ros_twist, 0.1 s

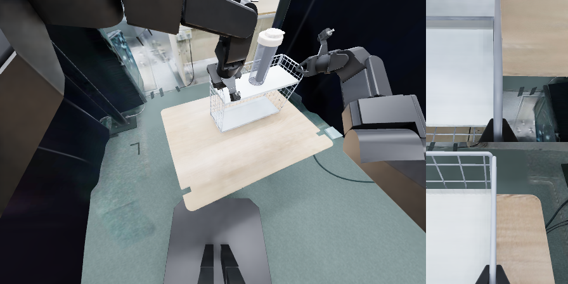R 782 -367 244, 76 32 -57, 39 -92 0, 4. L 642 1 248, 39 17 -91, -40 92 0, 4. Base. Camera 218 24 544, 50 0 -86, 0 -100 0

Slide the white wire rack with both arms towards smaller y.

right_twist: {linear: {x: 0.000, y: 0.000, z: 0.000}, angular: {x: 0.00, y: 0.00, z: 0.00}}
right_gripper: {position: 0.004}
left_twist: {linear: {x: 0.000, y: 0.000, z: 0.000}, angular: {x: 0.00, y: 0.00, z: 0.00}}
left_gripper: {position: 0.004}
cmd_vel: {linear: {x: 0.000, y: 0.000}, angular: {z: 0.00}}
